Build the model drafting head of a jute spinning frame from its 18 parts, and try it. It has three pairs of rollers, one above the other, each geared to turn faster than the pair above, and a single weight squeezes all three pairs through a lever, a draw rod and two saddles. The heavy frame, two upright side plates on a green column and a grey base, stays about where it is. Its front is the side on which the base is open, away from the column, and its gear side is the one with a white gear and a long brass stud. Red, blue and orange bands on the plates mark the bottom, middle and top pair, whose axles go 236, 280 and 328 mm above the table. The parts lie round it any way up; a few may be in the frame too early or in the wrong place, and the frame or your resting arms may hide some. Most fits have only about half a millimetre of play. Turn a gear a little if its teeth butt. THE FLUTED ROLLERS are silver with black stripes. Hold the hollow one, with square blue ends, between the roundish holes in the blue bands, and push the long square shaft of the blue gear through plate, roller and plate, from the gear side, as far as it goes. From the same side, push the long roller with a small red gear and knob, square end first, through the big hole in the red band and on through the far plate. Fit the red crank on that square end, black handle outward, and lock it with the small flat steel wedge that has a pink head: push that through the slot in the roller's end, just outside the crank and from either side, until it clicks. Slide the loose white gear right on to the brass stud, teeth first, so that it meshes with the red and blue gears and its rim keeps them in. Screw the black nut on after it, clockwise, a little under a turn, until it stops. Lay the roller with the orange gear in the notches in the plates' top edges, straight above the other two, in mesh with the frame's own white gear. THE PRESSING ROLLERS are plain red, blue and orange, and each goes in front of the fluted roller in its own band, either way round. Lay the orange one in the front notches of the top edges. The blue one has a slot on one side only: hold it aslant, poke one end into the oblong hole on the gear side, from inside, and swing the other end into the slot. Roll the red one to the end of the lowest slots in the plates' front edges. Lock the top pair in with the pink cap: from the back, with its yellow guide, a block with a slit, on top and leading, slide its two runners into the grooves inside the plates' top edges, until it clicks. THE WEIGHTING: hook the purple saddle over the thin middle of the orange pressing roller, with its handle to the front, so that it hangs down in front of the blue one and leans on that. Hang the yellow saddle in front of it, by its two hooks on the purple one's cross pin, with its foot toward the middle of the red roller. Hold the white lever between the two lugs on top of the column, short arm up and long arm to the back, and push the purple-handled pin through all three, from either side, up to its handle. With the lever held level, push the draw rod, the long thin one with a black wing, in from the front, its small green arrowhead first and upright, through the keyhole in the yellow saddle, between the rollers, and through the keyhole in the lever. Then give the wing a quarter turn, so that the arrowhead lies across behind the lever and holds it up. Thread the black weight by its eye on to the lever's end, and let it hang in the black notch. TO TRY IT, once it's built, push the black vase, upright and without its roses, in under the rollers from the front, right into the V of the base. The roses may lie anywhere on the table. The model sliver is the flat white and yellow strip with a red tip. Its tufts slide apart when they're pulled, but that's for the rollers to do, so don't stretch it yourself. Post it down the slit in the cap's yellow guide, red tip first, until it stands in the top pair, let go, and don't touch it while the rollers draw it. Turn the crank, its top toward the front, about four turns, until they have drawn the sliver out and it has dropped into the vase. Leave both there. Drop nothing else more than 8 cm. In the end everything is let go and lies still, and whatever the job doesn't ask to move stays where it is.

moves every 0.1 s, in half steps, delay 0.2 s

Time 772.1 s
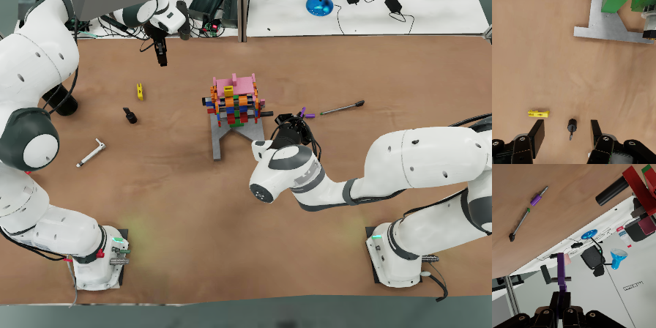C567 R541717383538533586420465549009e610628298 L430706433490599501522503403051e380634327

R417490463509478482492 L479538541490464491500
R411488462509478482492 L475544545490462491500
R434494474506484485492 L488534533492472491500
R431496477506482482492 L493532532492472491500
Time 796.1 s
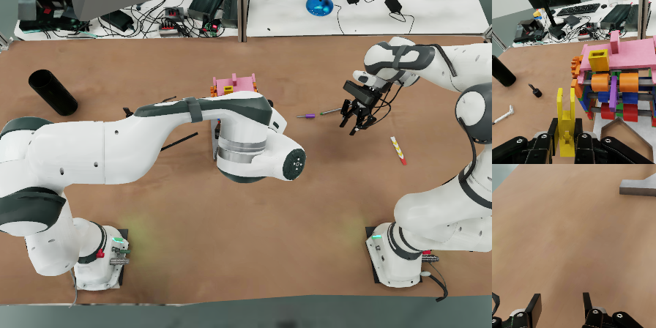C567 R595766398452574453453524585050e638639337 L485704368461558571592526530018e399633302

R463548590514552535500 L535588502539534475490
R453542584514548530500 L527588517532532476490
R445540574513544525500 L523588528526530478490
R440536556509534521500 L512566537518526485490
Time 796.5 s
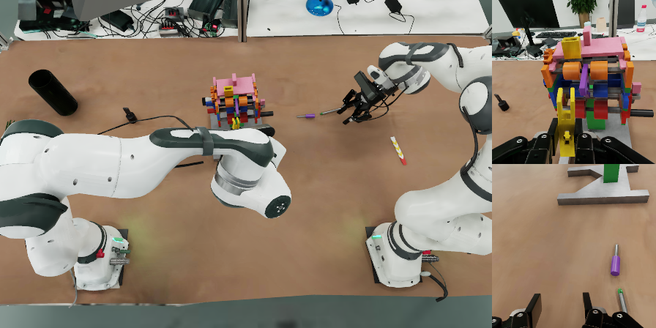C567 R593772417430568479480509598050e644644343 L492716370478545586597509520018e400633301

R438532541507526518500 L504546546513522487490
R442526525507520515500 L500526534506516492490
R446524516506516513500 L498512517503512495490
R452524498502510512500 L500506500502510496490
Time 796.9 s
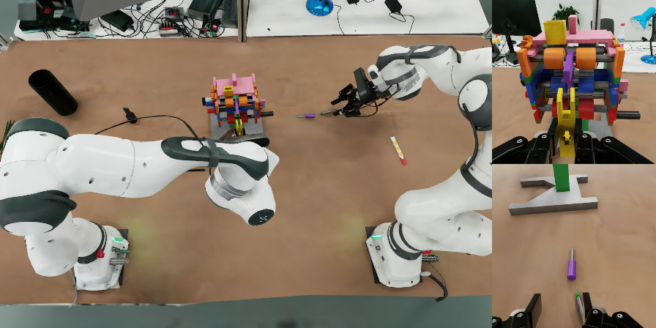C567 R587776428424565499499501600050e645647346 L493724377487538592599502513018e401634303

R456524487501502510500 L502506490500510497490
R463520481498498510500 L503506487500510497490
R468516480498496510500 L503506487500510497490
R473514481498496510500 L503506487500510497490
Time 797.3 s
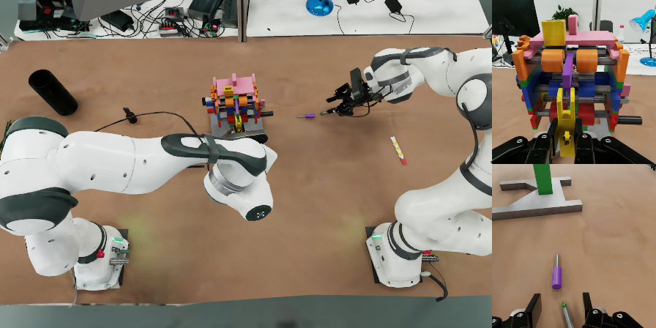C567 R584777431423564505505499600050e645648347 L493724378487538592599501513018e401634303

R473512481499494508500 L503506487500510497490
R475512479499494508500 L503506487500510497490
R475512479498494510500 L498506488500508497490
R475512479498494510500 L494500492502506499490
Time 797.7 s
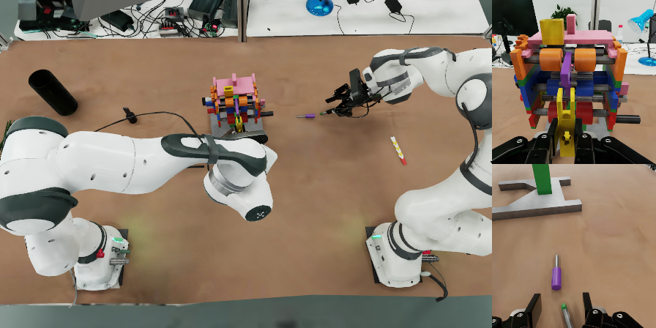C567 R584778431423564505506499600050e645648347 L494725378489538592599501511018e401634303

R475512479498494510500 L492496494
R475510479498494510500 L493492495
R475510479498494510500 L496492495
R475510479498494510500 L496492495
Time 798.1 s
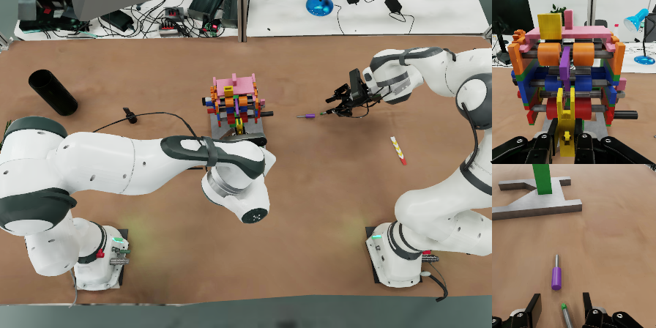C567 R584778431423564505505499600050e645649347 L494726377491538592600500510018e400634303

R475510479498494510500 L497494497
R475510479498494510500 L497494497
R477510482496496508500 L496494495
R486506486498498507500 L496494495
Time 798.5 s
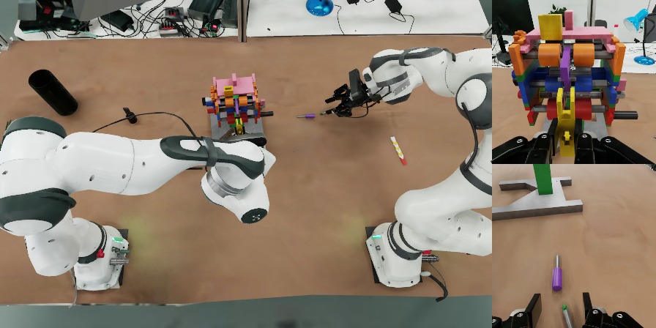C567 R582778430423563504504499600050e645649348 L494726377491538592600500509018e400634303

R494500492 L496494495
R497496497 L496494495
R497494497 L496494495
R497494497 L497494497
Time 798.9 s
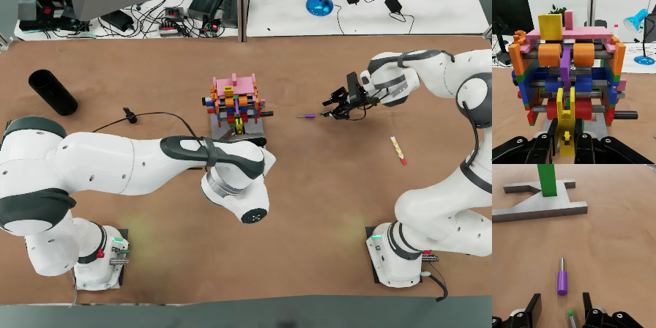C567 R581780429421561503504500600050e646650349 L494726377491538592600500509018e400633303

R497494497 L497494497
R497494497
R497494497
R497494497
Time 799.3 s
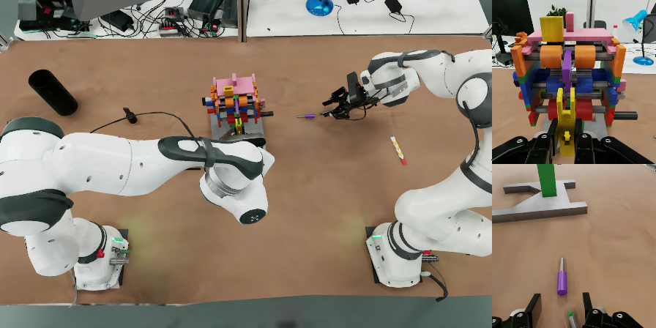C567 R581780429421561503504500600050e647650349 L493725377492538592600500509018e399633303

R499496496
R499496496
R500496497
R500498497
hold
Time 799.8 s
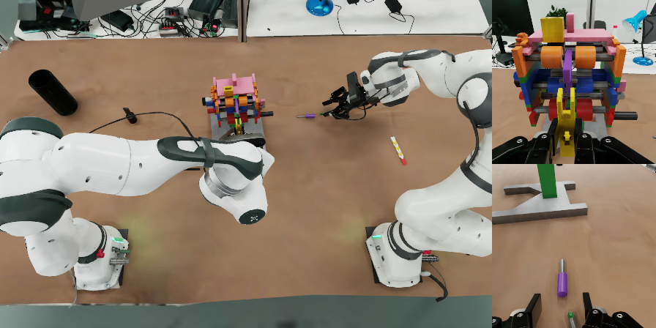C567 R580779428421561503504500600050e647650349 L493725376492538592600500509018e399633303

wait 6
L501500507
L499498514
L497498521501498502490
L495496525
L497498521
L499498521
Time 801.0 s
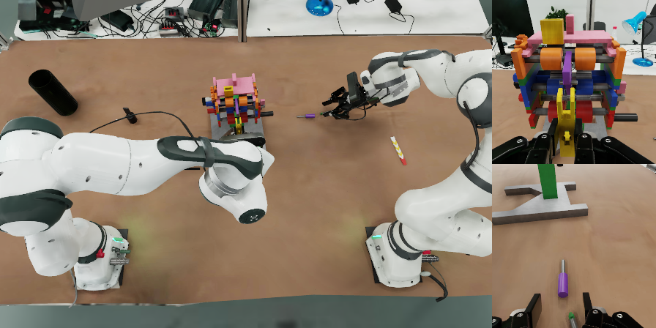C567 R580779428421561503504500600050e647650349 L493724378492537593600500509017e399633303

L501498523
L501498520
L501498523
L502498524
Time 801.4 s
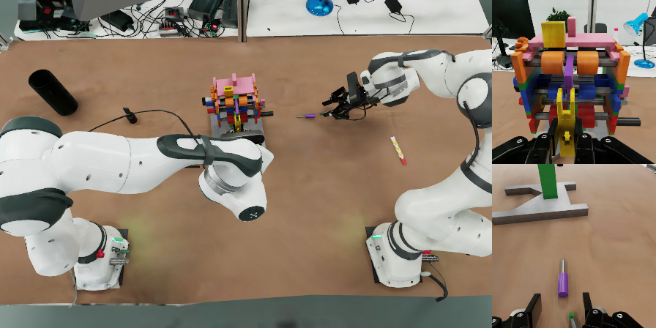C567 R580779428421561503504500600050e647650349 L492724380491536593600500509017e399633303

L502498522
L503498516
L503498513
L503498510
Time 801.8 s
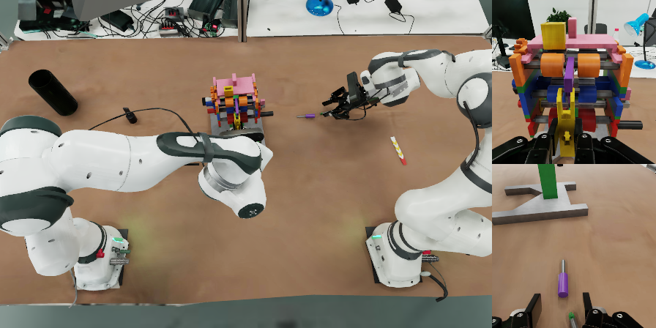C567 R580779428421561503504500600050e647650349 L492724381491536593600500509017e399633303

L503498510
L503498510
L503498510
L504498507
L504498505
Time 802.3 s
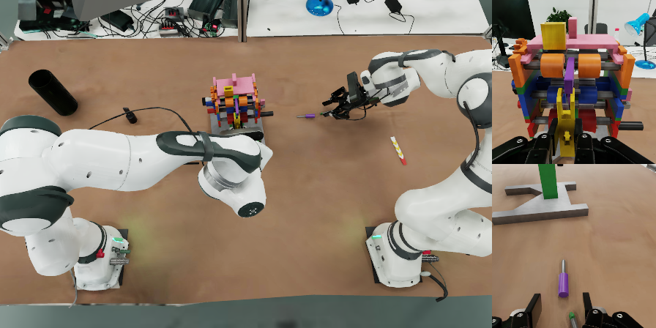C567 R580779428421561503504500600050e647650349 L492724382491537593600500510017e399633304

L504500499
L503502497
L503502497
L502504496
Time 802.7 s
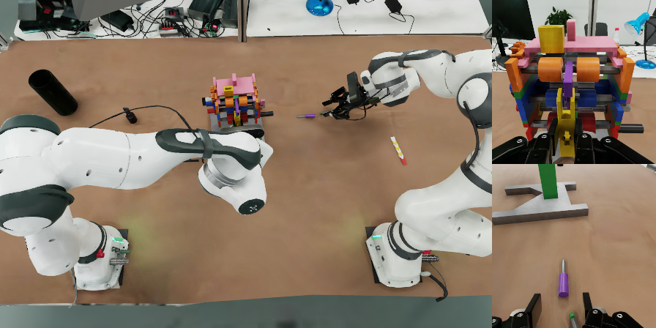C567 R580779428421561503504500600050e647650349 L492723383491537592600500509017e399633304

L502504496
L502504496
L502504496
L502504496
L502504496
L502504499
L501506502
L501506504
L501506504
L501506504
L503506503
L503506503
L501506502
L501504502
L501504502
L501504502
L501504502
L501504502
L501504502
L501504502
hold
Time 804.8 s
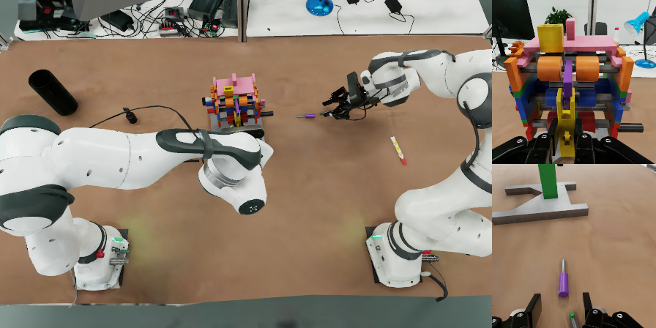C567 R581779428421561503504500600050e647650349 L492724383491537592600501509017e399633304

hold
hold
hold
hold
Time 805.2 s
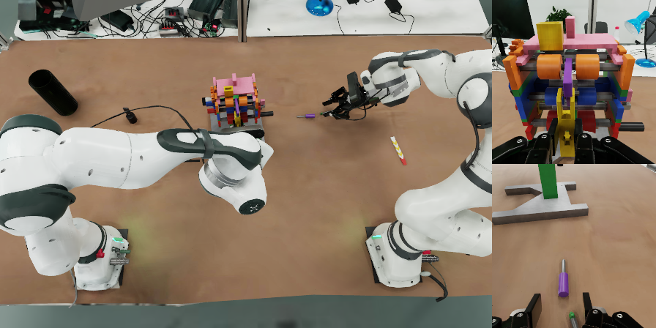C567 R581779428421561503504500600050e647650349 L493724383491537592600501509017e399633304

hold
hold
L500504500
L500508500
L500508500
L502508499
L502504499
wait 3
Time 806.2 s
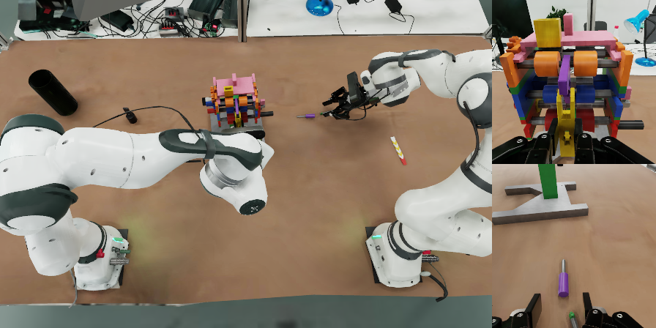C567 R581779428421561503504500600050e647650349 L493725383491537592600501509017e400634304

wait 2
L498500501502500499490
L497500503503502500490
L496500501
L493500501
L493502501
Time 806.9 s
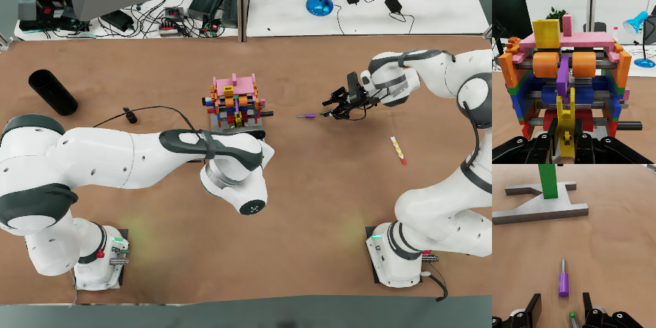C567 R580779428421561503504500600050e647650349 L493725383492536593600501508017e400634305

L492500499
L492502499
L493502498
L493502498
L493502498
L493502498
L493502498
L493500498
L493500498
L494500499
L494498499
L494498499
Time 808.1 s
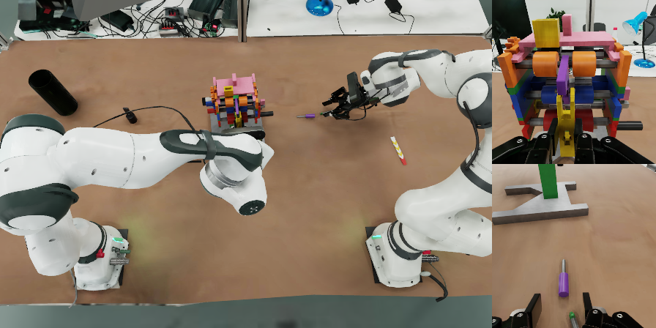C567 R580779428421561503504500600050e647650349 L493725383492536593600501508017e400634305

L494498499
L496498498
L496496498
L497496500
L497496500
L497496500
L496496501
L496494501
L494494499
L494494499
L496494498
L496494498
L496494498
L496494498
L496494498
L496494498
L496494498
L496494498
L496496498
L496496498
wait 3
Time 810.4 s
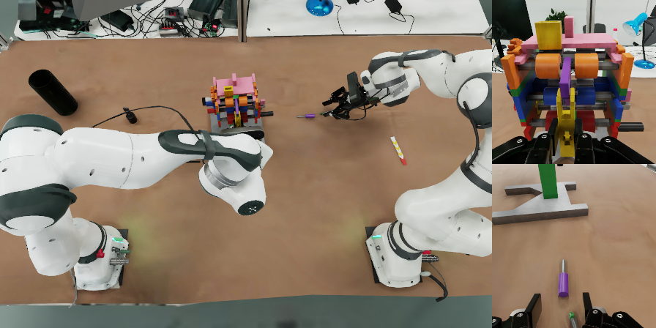C567 R580779428421561503504500600050e647650349 L492725383492536593600501508017e399633304

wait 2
L501500502
L501496504
L501494507
L502494512
L500496516
L501498517
L503500519
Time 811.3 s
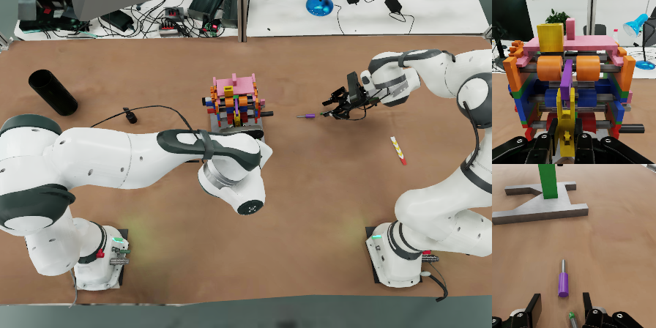C567 R580779428421561503504500600050e647650349 L492724384492536593600500509017e399633304

L505500519
L506500516
L507500512
L508500509
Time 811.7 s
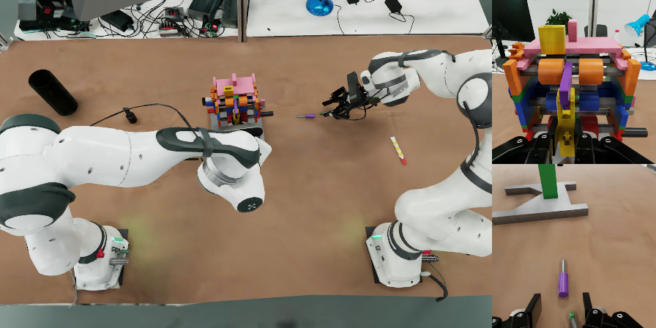C567 R580779428421561503504500600050e647650349 L491724385491536593600500509017e399633305

L506500508
L506500508
L506500508
L506500508
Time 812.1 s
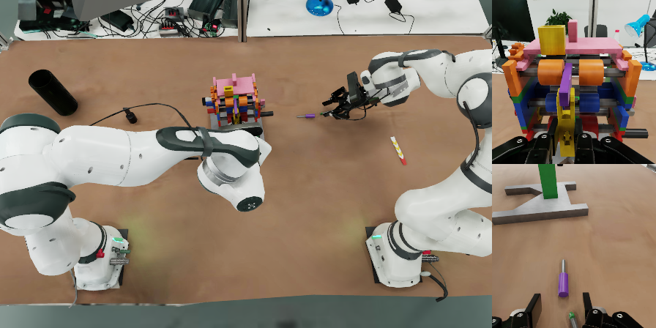C567 R580779428421561503504500600050e647650349 L491724386491536593600500509017e399633305

L506500508
L506500508
L505500506
L504498505
L504498505
L504498502
